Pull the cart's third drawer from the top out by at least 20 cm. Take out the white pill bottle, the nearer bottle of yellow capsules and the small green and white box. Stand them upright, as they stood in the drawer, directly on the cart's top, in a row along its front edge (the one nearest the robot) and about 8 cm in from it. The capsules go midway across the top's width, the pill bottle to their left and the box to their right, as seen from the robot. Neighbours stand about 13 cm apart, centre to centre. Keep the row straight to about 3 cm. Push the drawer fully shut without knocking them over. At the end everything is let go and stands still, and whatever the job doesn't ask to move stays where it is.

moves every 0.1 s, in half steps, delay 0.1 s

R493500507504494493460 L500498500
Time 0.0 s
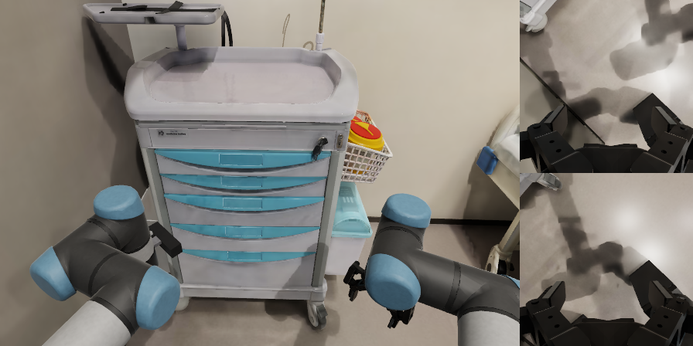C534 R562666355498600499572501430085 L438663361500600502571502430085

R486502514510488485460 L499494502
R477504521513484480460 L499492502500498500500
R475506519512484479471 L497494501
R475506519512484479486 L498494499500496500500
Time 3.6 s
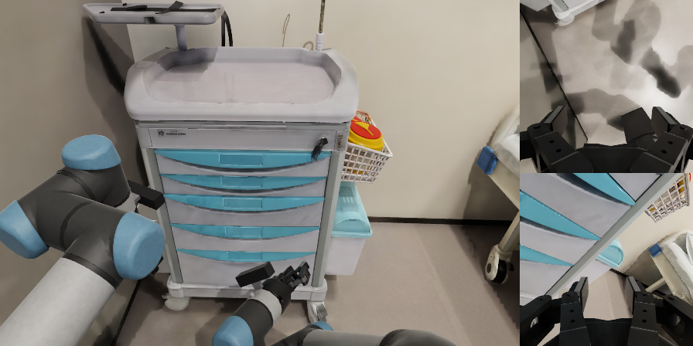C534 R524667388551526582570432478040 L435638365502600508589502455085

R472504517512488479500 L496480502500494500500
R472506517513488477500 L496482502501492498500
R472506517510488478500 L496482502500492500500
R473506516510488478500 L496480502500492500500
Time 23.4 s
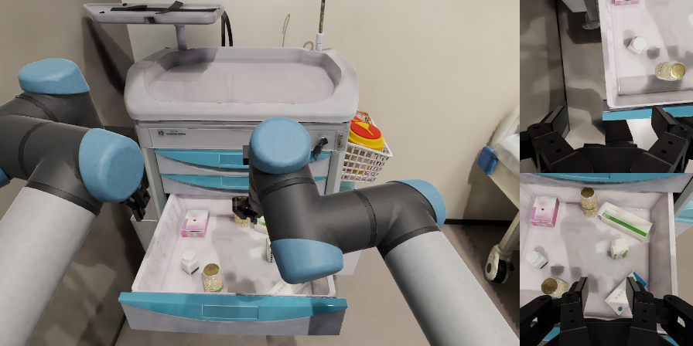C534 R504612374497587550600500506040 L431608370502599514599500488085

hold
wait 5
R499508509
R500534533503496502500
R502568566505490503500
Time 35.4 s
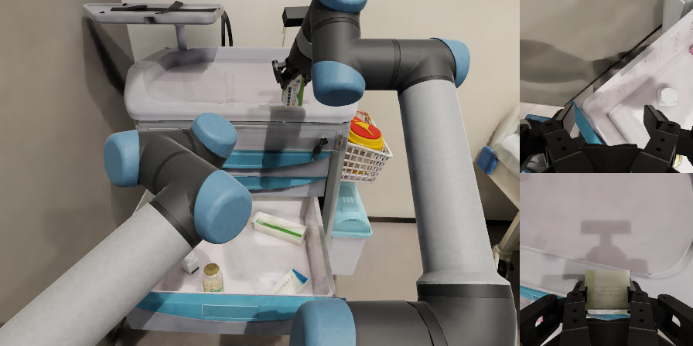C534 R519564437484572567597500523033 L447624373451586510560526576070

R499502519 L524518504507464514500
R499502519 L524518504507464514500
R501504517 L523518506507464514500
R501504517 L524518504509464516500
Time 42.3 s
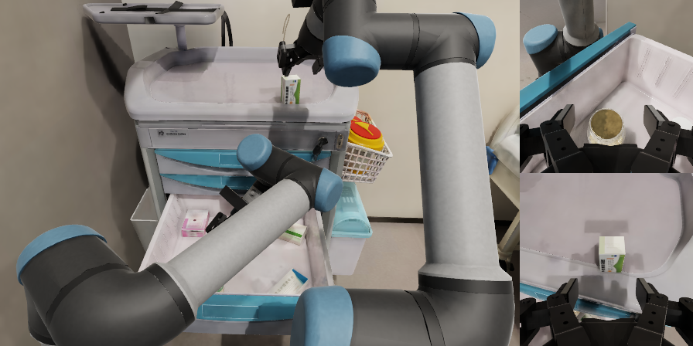C534 R523555433484572567597500523060 L471650376437560451439500579070

R571514447494512498500
R589522427492514497500
R600532408491516496500
R606542388488518497500
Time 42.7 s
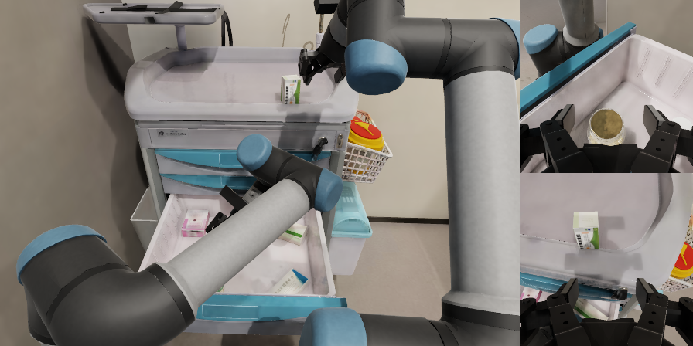C534 R536558423490575565599499516060 L471650376437560451439500579070

R604556372487522498500
R599572362485522497500
R587588354485522497500
R575602348486522500500
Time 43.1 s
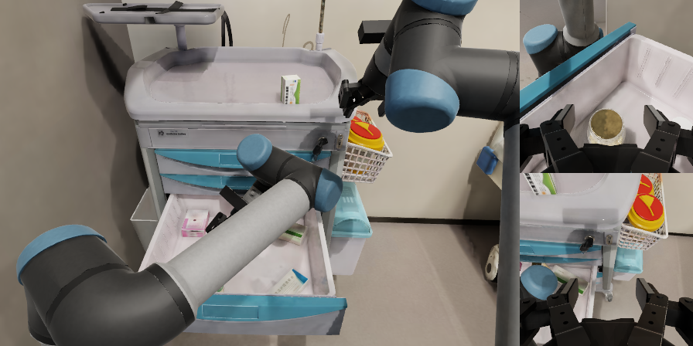C534 R555569399500580560600498503060 L471650376437560451439500579070

R559614350486524500500
R544624354486524503500
R532632365486522503500
R521636377488522504500
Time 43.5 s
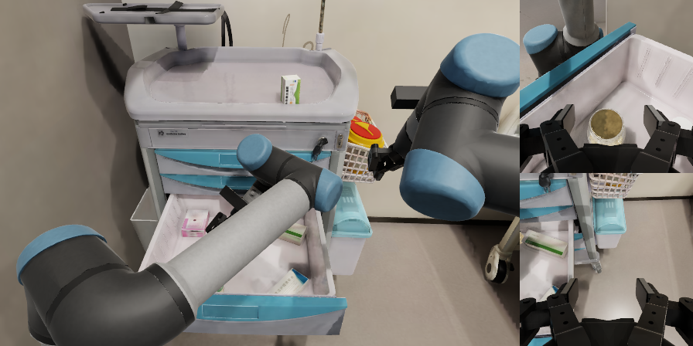C534 R565590372507585552599498488060 L471650376437560451439500579070

R511634392488520504500
R506628408488518504500
R502616425491514503500
R500596442493512503500
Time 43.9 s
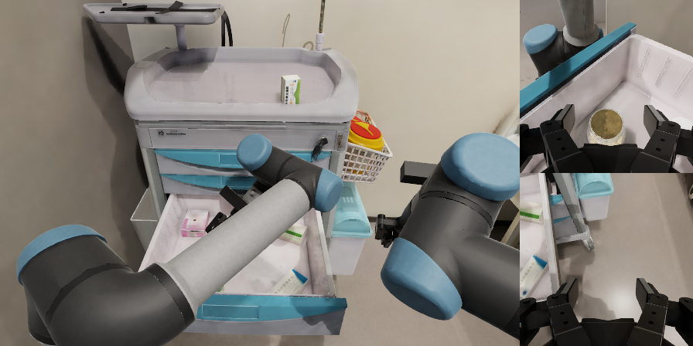C534 R567614353511589544597500476060 L471650376437560451439500579070

R498572460494508501500
R498546477496506502500
R499522490
R502506497
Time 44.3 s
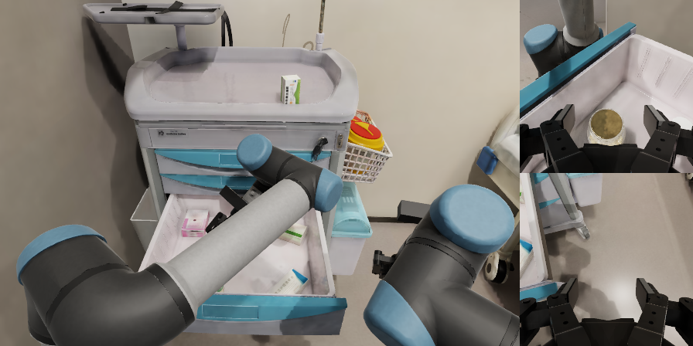C534 R567626346512590541596500471060 L471650376437560451439500579070

hold
hold
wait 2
L499510497
L499520497
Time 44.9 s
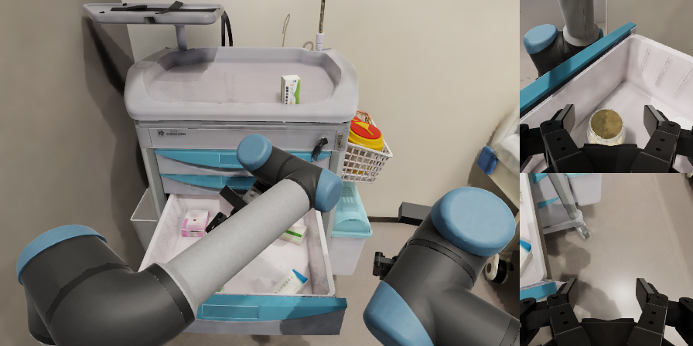C534 R567626346512591541596500471060 L470650376437560451439500579070

L499526494
L501526496
L501516496
L501516498
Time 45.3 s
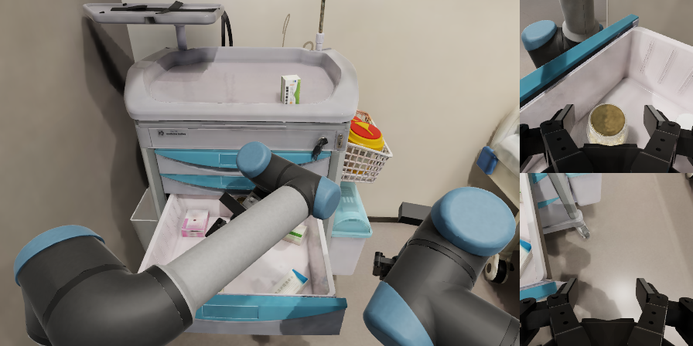C534 R567626346512591541596500471060 L470654376437560451438500579070

L499516497
L499518497
L499516497
L501514498
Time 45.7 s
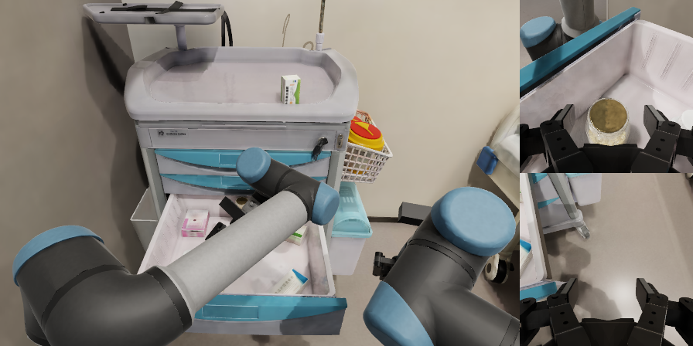C534 R567626346512591541596500471060 L470657375437560451438500579070

L501514498
L501512498
L501512498
L501510498
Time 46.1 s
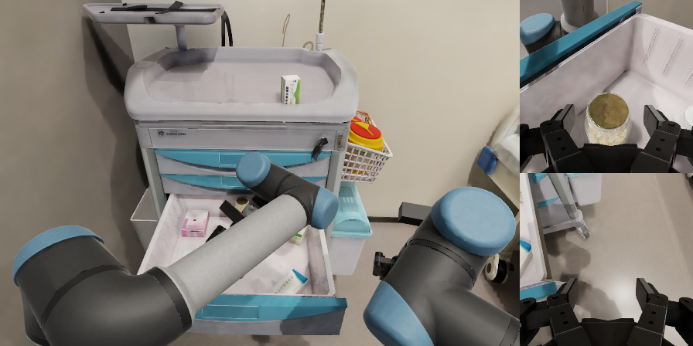C534 R567626346512591541596500471060 L470660375437560451438500579070

L501510498
L501508498
L501508498
L501506498
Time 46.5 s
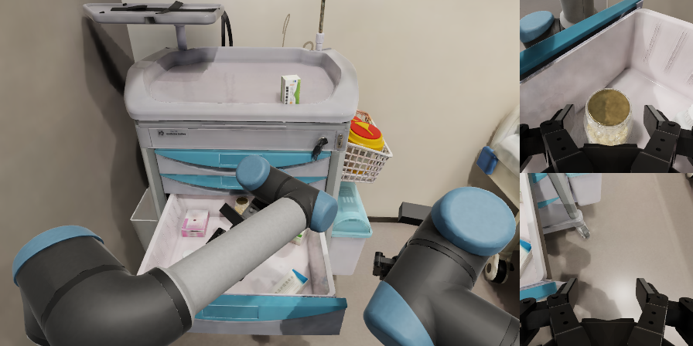C534 R567626346512591541596500471060 L470662375437560451438500579070

L501506498
L501504498
L501504498
L501504498
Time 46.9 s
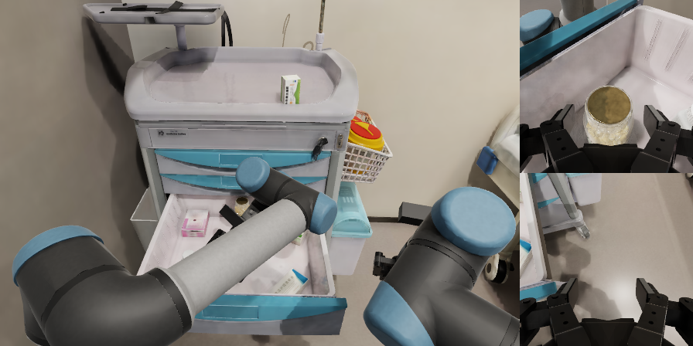C534 R567626346512591541596500471060 L470663375437560451438500579070

L501504498
L501504498
L501506498
L501506498
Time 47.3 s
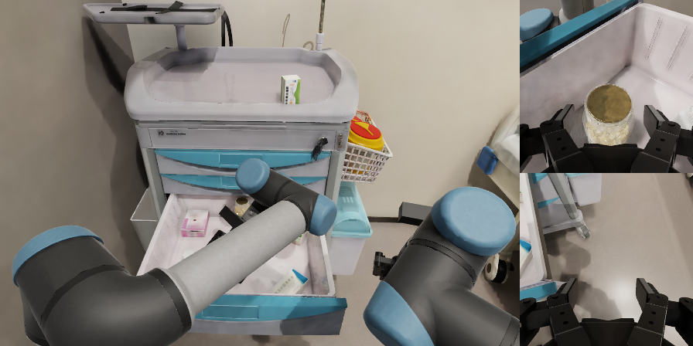C534 R567626346512591541596500471060 L469664375437560451438500579070

L501504498
L501504498
L501504498
L503504499
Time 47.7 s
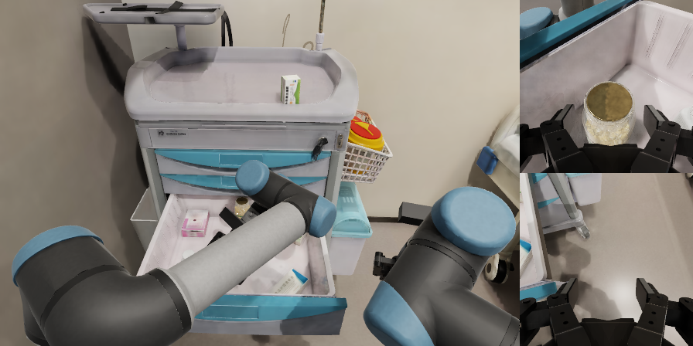C534 R567626346512591541596500471060 L469665375437560451438500579070

hold
hold
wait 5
L500500500500498500460
L500500500500498500460
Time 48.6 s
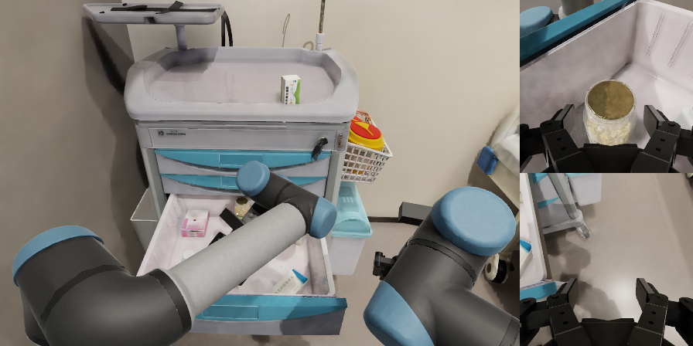C534 R567626346512591541596500471060 L470665375437560451439500579069

L500500500500498500460
L500500500500500500460
L500500500500500500460
L499500502500500500460
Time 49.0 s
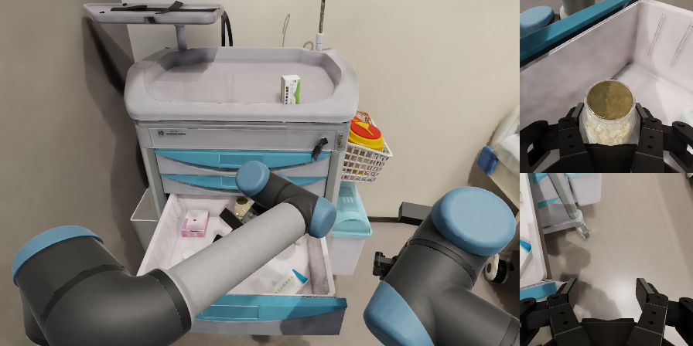C534 R567626346512591541596500471060 L470665375437560451438500578047

L499500502500500500460
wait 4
L500484500
L500468500
L500436500
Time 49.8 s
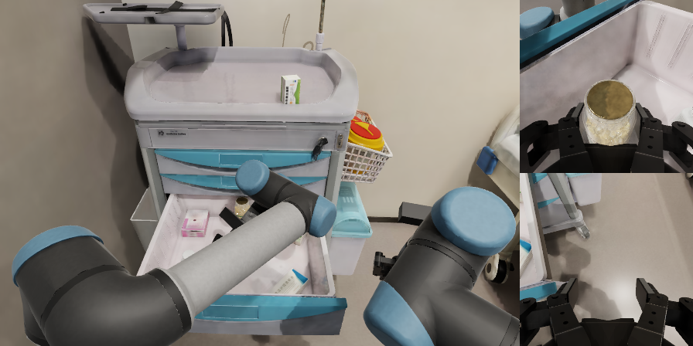C534 R567626346512591541596500471060 L470664375437560451438500578047

L500412500
L501388506500508500490
L502382511500516500490
L506388521500528500490
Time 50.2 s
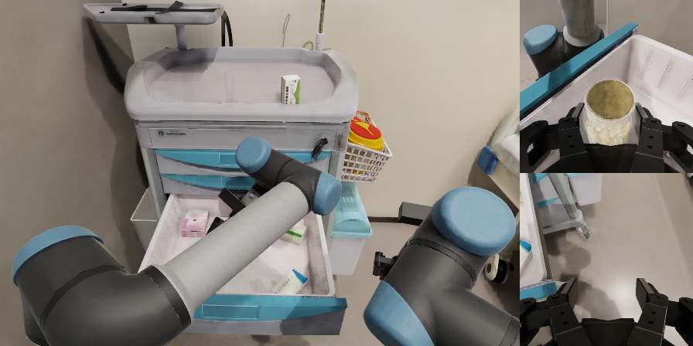C534 R567626346512591541596500471060 L470648375436560452440500580047

L508400524500534500490
L509420530500540500490
L511434531500542500490
L511446534500542500490
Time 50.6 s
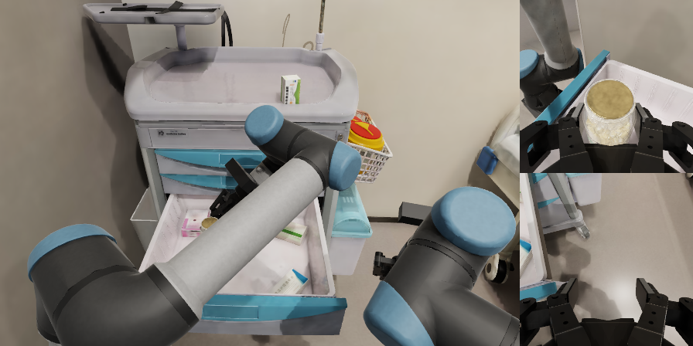C534 R567626346512591541596500471060 L471630380427560467459500591047

L512450532500542500490
L512452532500542500490
L511452531500544500490
L511448531500542500490
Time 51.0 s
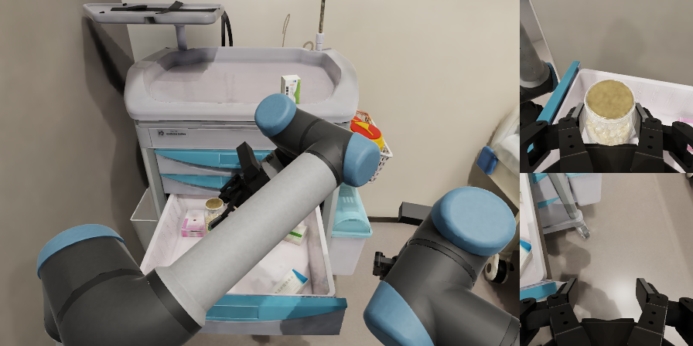C534 R567626346512591541596500471060 L473621386421560487484500599047

L511448531500542500490
L511448531500542500490
L509448530501544498490
L509448530501542498490
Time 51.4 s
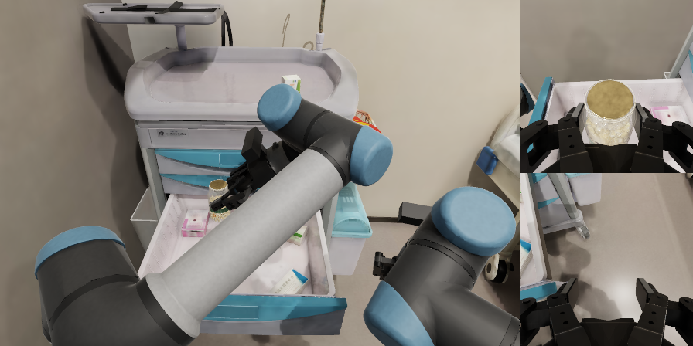C534 R567626346512591541596500471060 L475613393420560509511501599047

L511448531501542498490
L511448531500542500490
L511448531500542500490
L510448528500542500490
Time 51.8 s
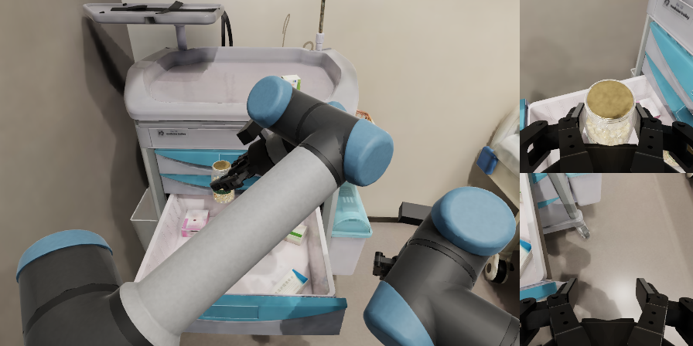C534 R567626346512591541596500471060 L478604399426560530537500593047

L510450528501542498490
L510450528501544498490
L511450531500542500490
L511450531500542500490
